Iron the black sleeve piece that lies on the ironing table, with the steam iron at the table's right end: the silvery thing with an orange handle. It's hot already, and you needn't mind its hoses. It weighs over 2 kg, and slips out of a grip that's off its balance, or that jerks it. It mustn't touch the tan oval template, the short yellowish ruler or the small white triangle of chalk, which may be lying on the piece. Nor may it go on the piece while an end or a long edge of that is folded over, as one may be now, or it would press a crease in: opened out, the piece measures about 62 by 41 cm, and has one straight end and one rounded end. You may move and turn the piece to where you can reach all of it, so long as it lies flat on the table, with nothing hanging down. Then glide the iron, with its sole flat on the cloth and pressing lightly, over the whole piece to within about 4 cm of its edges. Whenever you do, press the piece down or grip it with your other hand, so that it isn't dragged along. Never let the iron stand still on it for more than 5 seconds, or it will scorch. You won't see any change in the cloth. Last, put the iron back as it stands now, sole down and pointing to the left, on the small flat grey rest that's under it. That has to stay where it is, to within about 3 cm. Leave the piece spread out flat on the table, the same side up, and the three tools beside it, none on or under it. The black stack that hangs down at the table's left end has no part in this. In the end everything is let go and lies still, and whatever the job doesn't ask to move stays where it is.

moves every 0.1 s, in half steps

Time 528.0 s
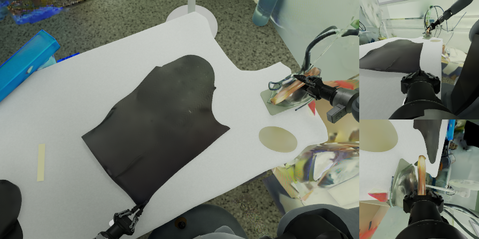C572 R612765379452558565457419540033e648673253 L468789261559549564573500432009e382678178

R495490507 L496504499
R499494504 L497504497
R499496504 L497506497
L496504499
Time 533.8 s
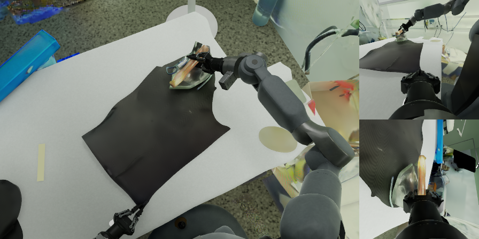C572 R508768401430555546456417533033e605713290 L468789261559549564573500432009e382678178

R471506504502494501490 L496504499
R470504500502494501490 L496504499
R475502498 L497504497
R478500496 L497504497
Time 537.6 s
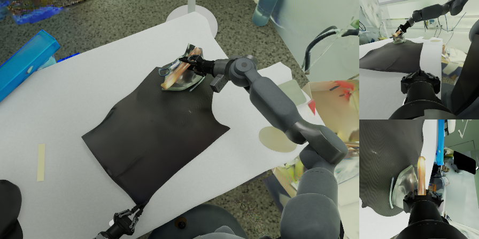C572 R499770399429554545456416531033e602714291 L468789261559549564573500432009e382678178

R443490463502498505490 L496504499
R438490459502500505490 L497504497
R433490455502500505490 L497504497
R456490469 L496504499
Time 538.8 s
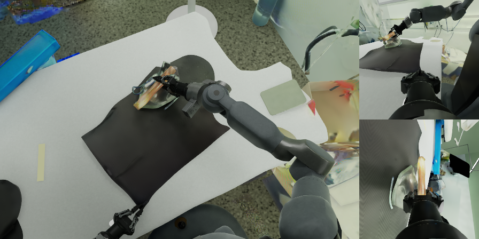C572 R474769378428549548459413528033e596724283 L468789261559549564573500432009e382678178

R465492466 L496504499
R457494453 L497504497
R454494445 L497504497
R466494458 L497504497
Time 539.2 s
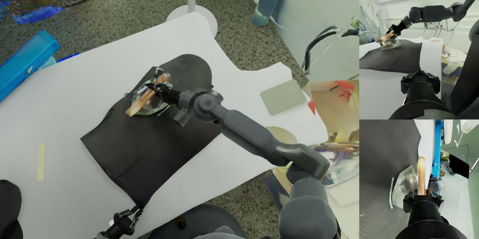C572 R466769370427549548459413527033e594726281 L468789261559549564573500432009e382678178

R463492455 L497504497
R463492455 L499504497
R469492463e485516484 L497504497
R459492454e481518482 L497504497
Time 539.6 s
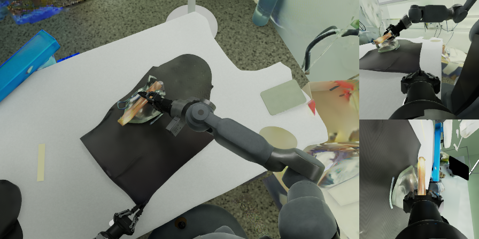C572 R460769361427549547459413527033e592729278 L468789261559549564574500432009e382678178

R457490453499496502490 L499504497
R469490468 L499504497
R461490461 L497504497
R457488459502498505490 L497504497
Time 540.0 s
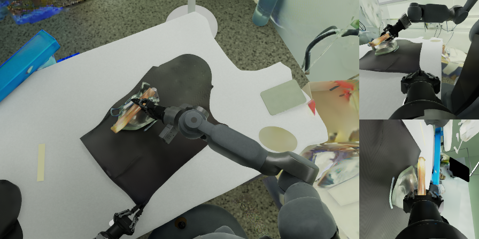C572 R454769354426549546459413527033e588731276 L468789261559549564574500432009e382678178

R463486466502498505490 L499504497
R459488460500496506490 L499504497
R455486460 L497504497
R464486470e476514483 L497504497
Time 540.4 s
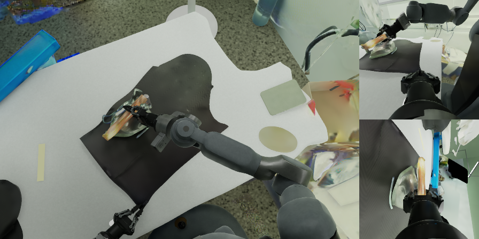C572 R446769347425548545460412527033e584733274 L468789261559549564574500432009e382678178

R457486459498496506490e475516480 L499504497
R455484458497498508490 L499504497
R468484471 L497504497
R460484462 L497504497
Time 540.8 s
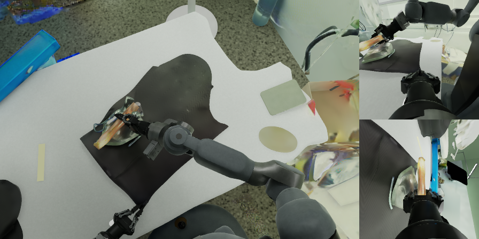C572 R440769340423547543461412528033e580736271 L468789261559549564574500432009e382678178

R454482458501498504490 L499504497
R460482464500496506490 L499504497
R461482461499496504490 L497504497
R463484461501498504490 L497504497
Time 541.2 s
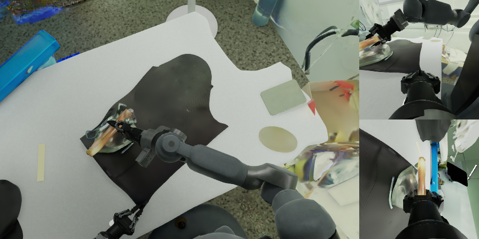C572 R433768333422547541462412529033e576737269 L468789261559549564574500432009e382678178

R480484442499496502490 L499504497
R504490429496494501490e523500489 L499504497
R527492435496496499490e542498490 L497504497
R539494446499498497490 L497504497
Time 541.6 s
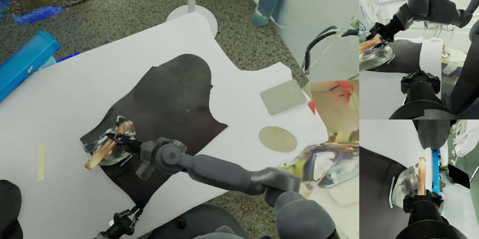C572 R434768319422550538460414531033e580737267 L468789261559549564574500432009e382678178

R545494482 L499504497
R547496517 L499504497
R555496554505502498490 L497504497
R559496572506506496490 L497504497
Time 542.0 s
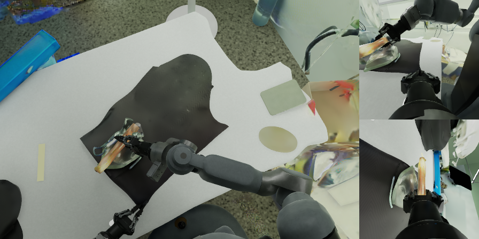C572 R442769319421551535458415531033e588736267 L468789261559549564574500432009e382678178

R542494560505508498490 L499504497
R540492561506506496490 L499504497
R545492563506506496490 L497504497
R540492559505506498490e516494502 L497504497
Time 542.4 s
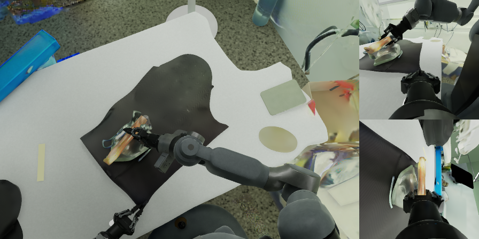C572 R450770327424553537456415531033e592733269 L468789261559549564574500432009e382678178

R545492565507508498490e517494500 L499504497
R548494566505506498490 L499504497
R540492555505506498490 L497504497
R545492565506508496490 L497504497
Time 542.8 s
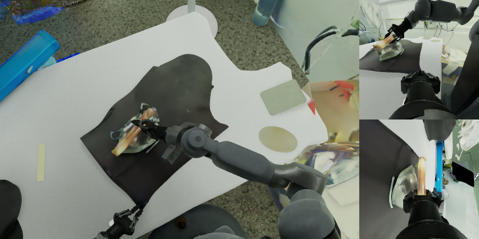C572 R456770334425554539455416530033e595732269 L468789261559549564574500432009e382678178

R551494571505508498490 L499504497
R542492562505506498490 L499504497
R550494569507508498490 L497504497
R557494572505508498490 L497506497
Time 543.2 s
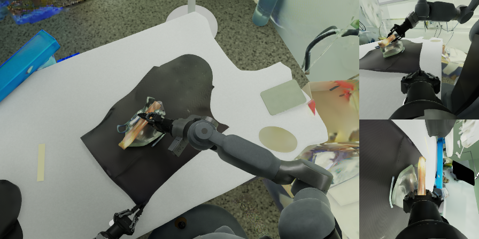C572 R462770341426554540455416530033e599730271 L468789261559549564574500432009e382678178

R548494562505508498490 L499506497
R550494567505508498490e515492501 L497504497
R553494570503508499490e516490504 L497504497
R548494562503508499490 L497504497
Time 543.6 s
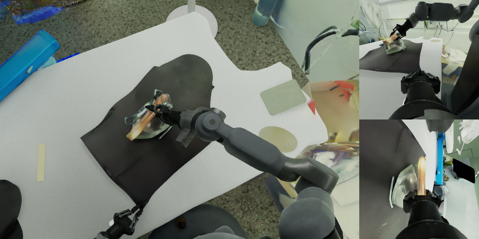C572 R469770349427555541455416531033e601728271 L468789261559549564574500432009e382678178

R553494566505508498490 L497504497
R558494570504506499490 L497504497
R548494562504506499490 L497504497
R555494571505508498490 L497504497
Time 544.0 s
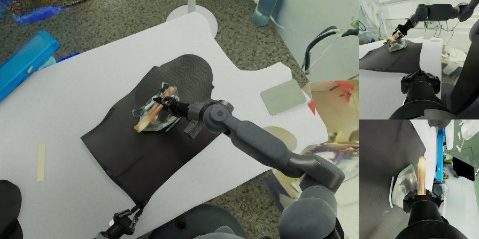C572 R476770357427554542456416531033e604726273 L468789261559549564574500432009e382678178

R559494572505504498490 L497504497
R552494563505506498490 L497504497
R560494570505508498490 L497504497
R562494571503506499490 L497504497
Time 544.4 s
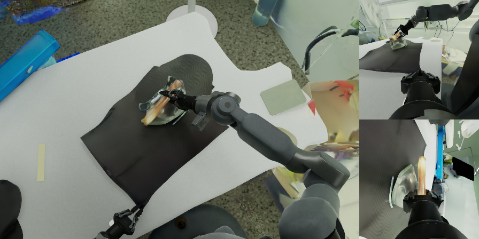C572 R482770364427554541456416531033e606723275 L468789261559549564574500432009e382678178

R552494561503506497490e506492506 L497504497
R560494570505508498490e506492506 L497504497
R562494571503506499490 L497504497
R551494559503506499490 L497504497
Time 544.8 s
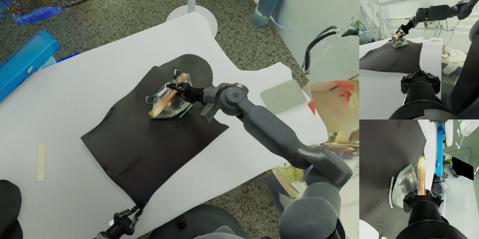C572 R489770372426554541456416531033e607722276 L468789261559549564574500432009e382678178

R562494571503508497490 L497504497
R565496574503506497490 L497504497
R556494563503506497490 L497506497
R565496568503508497490 L497504497
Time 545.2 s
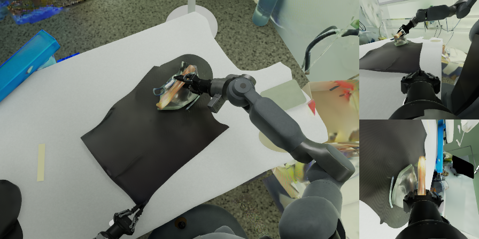C572 R496770380427554542456416530033e608720279 L468789261559549564574500432009e382678178

R566496570503506497490 L497504497
R557496561503508497490 L497504497
R564496565501510496490 L497504497
R559496560501506496490 L497504497
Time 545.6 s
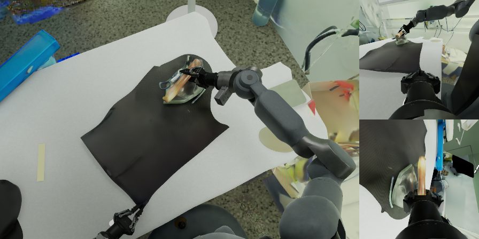C572 R501770386427554542456416531033e608718281 L468789261559549564574500432009e382678178

R561496562503506497490 L497504497
R559496560503508497490 L497504497
R550496550501508496490 L497504497
R546496542501508496490 L497506497
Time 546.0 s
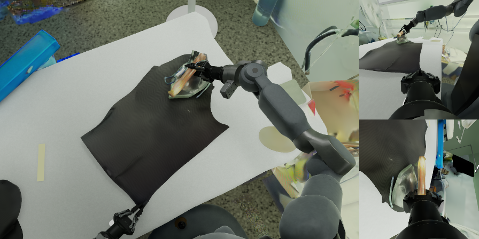C572 R507770393427554542455416531033e607716284 L468789261559549564574500432009e382678178

R541498528503506497490 L497506497
R534502517503506499490 L497504497
R531502509501506498490 L497504497
R528504506501506496490 L497504497
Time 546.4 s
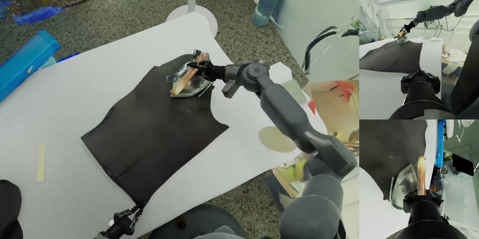C572 R509770393427554543456416531033e608716284 L468789261559549564574500432009e382678178

R526506503 L497504497
R523508500 L497504497
R523510500e518488498 L497504497
R523510502e515488501 L497506497
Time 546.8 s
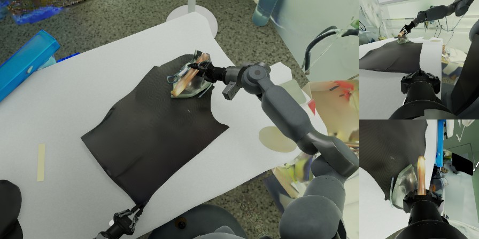C572 R509770392428553544456415530033e610715283 L468789261559549564574500432009e382678178

R522510504 L497504497
R521508506 L497504497
R521508506 L497504497
R520510505 L497504497
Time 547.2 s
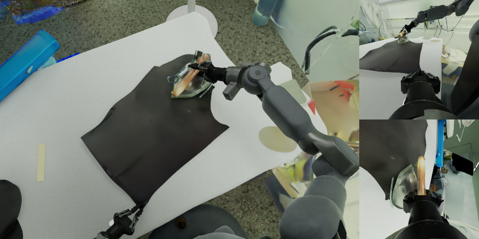C572 R510770392428553544456415530033e610715283 L468789261559549564574500432009e382678178

R517508506 L497504497
R515508505 L497504497
R515508505 L497504497
R515508505 L497506497
R513508505 L497504497
R511508504 L497504497
R511506504 L497504497
R511506504 L497504497
R511506504 L497504497
R509506503 L497504497
R509506503 L497506497
R509506503 L497504497
R509506503 L497504497
R509506503 L497504497
R509506503 L497504497
R509506503 L497506497
R509506503 L497506497
R509506503 L497504497
R510500495 L497504497
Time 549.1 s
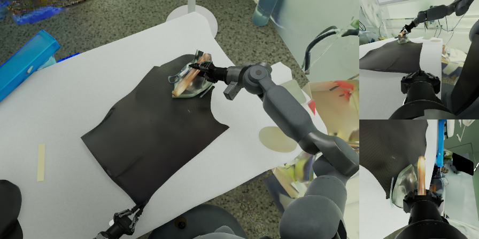C572 R511770392428554544456416530033e611714283 L468789261559549564574500432009e382678178

R512494485 L497504497
R509494469 L497504497
R500496458 L497504497
R493496442 L497506497
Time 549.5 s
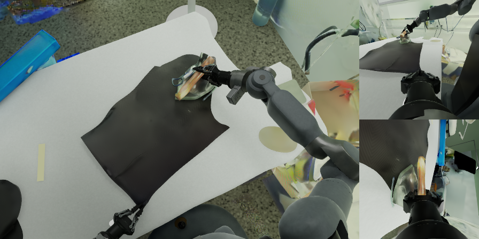C572 R515770389430555546455417531033e616713280 L468789261559549564574500432009e382678178

R490496428499494504490 L497504497
R487498417499494504490 L497504497
R487498412499494504490 L497504497
R484498437499494504490 L497504497
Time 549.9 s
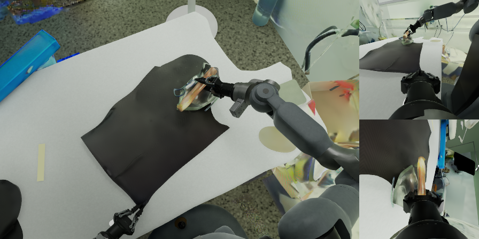C572 R516770376430555546454416531033e624710272 L468789261559549564574500432009e382678178

R481498436497494503490 L497504497
R480498427 L497504497
R456498416499494504490 L497504497
R435498419499494504490 L497504497
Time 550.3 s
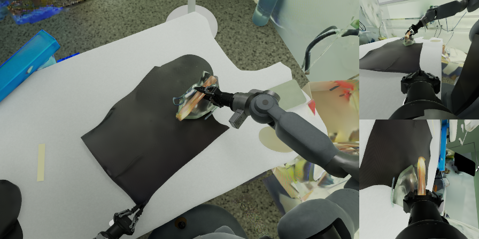C572 R515770366431555547454417530033e628708268 L468789261559549564574500432009e382678178

R443498439496494505490e490524481 L497506497
R438498435496494505490e486528480 L497504497
R436498437498496506490 L497504497
R440498442498494506490 L497504497
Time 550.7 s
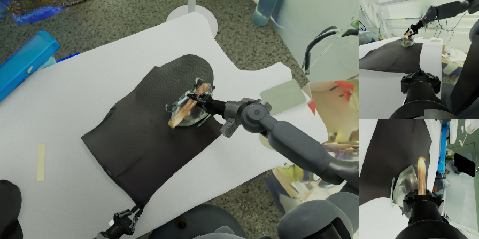C572 R507770359431555547454416530033e626712265 L468789261559549564574500432009e382678178

R436498435496492505490 L497504497
R435498432496496505490 L497504497
R441498439496494505490 L497504497
R436498430496492505490 L497504497
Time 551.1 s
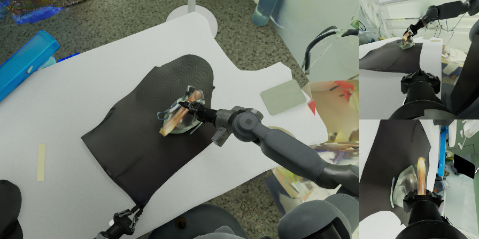C572 R500770351431555546454416530033e624715263 L468789261559549564574500432009e382678178

R435498432497494503490 L497504497
R443498439496494505490 L497504497
R437498433495492507490 L497504497
R435498432496494505490 L497504497
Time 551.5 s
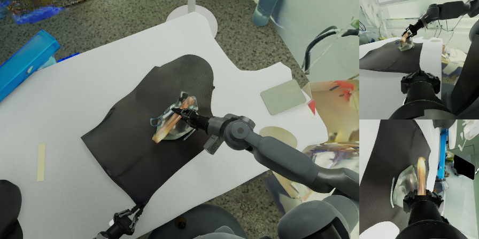C572 R494770346430555546454416530033e621718262 L468789261559549564574500432009e382678178

R444498437496494505490 L497504497
R438498431496490505490e474528482 L497504497
R436498430497490503490 L497504497
R446498438494492504490 L497504497
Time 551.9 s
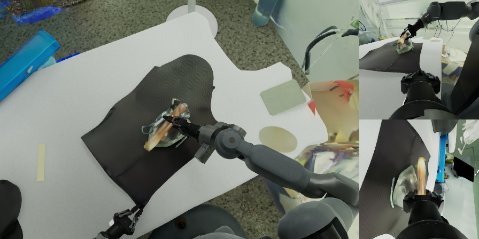C572 R484770337429555545454416529033e616723259 L468789261559549564574500432009e382678178

R443498433494492504490 L497504497
R437496433497492503490 L497504497
R443496439496490505490 L497504497
R440496432494490506490 L497504497
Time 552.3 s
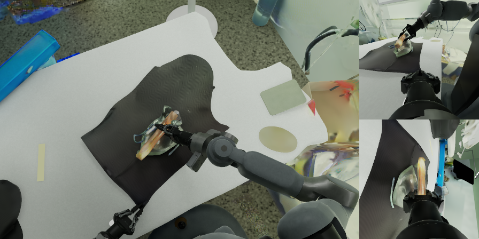C572 R477770330428555543453416528033e613726258 L468789261559549564574500432009e382678178

R435494432496490505490 L497504497
R442492437496490505490 L497504497
R440492430494490506490 L497504497
R437490433495492507490 L497504497
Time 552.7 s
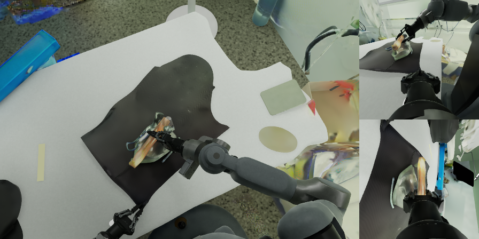C572 R470770322427554541453416528033e608729257 L468789261559549564574500432009e382678178

R445490440495492507490 L497504497
R441490434495490509490e469522478 L499504497
R437490433495490509490e462526476 L497504497
R445490440493492508490 L497504497
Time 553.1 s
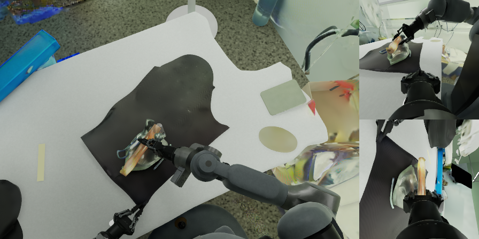C572 R462770315424553539455415528033e603733254 L468789261559549564574500432009e382678178

R445490435493490508490 L499504497
R439490433495490507490 L499504497
R445490440495492507490 L497504497
R474492436496490505490 L497504497
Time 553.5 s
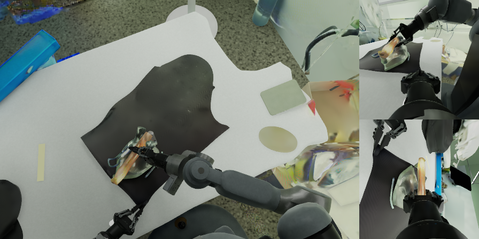C572 R455769307422552536456415528033e600735252 L468789261559549564574500432009e382678178

R501494437499490504490 L499504497
R527494431499488504490 L497504497
R541496432497486501490 L497504497
R530496453497490501490 L497504497
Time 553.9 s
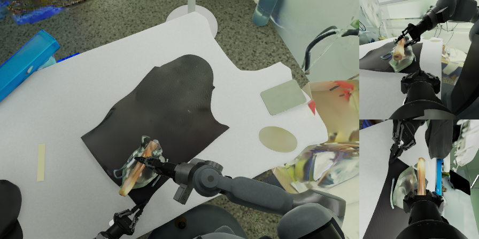C572 R461769298420551531455414525033e608731249 L468789261559549564573500432009e382678178

R533498467498494499490e536480481 L497504497
R547498470498496499490e548470479 L497504497
R557500495501500498490 L497504497
R558502523502504494490 L497504497
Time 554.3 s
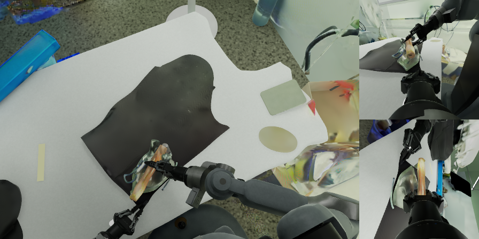C572 R471770295420552530453415524033e617725247 L468789261559549564573500432009e382678178

R535500525 L497504497
R538500535503506497490 L497504497
R548500543503508499490 L497504497
R538500537503506497490 L497504497
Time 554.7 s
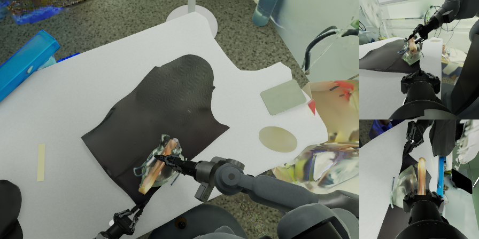C572 R479770301422554533452416525033e623720248 L468789261559549564573500432009e382678178

R540500538503506497490 L497504497
R548500543500508500490 L497504497
R538500537503506499490e517484489 L497504497
R537500539503506499490e515488488 L497504497
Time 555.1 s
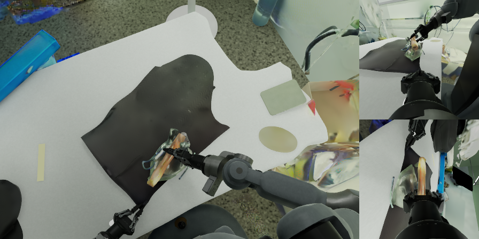C572 R487770307424554536452416526033e627716247 L468789261559549564573500432009e382678178

R547498547500510500490 L497504497
R540500542503508499490 L497504497
R541500545503508499490 L497504497
R548500549502510501490 L497504497
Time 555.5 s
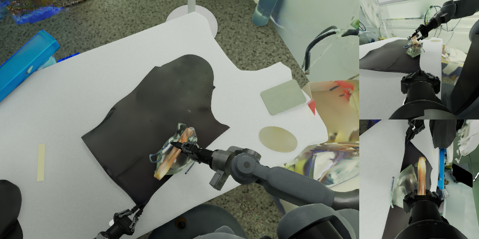C572 R493770313425554538454416528033e630713247 L468789261559549564573500432009e382678178

R541500545503508499490 L497504497
R542500543503508499490 L497506497
R549500547500508500490 L497506497
R541500540501506498490 L497504497
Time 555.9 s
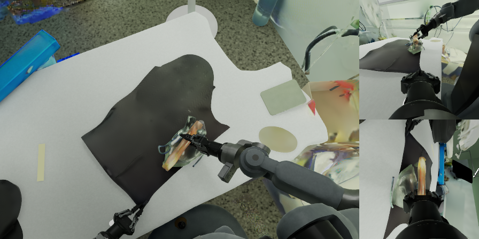C572 R502770321427554542455416530033e634708247 L468789261559549564573500432009e382678178

R543500545 L497504497
R549500547e515478501 L497504497
R540500542e509486499 L497504497
R544502548503506499490 L497504497
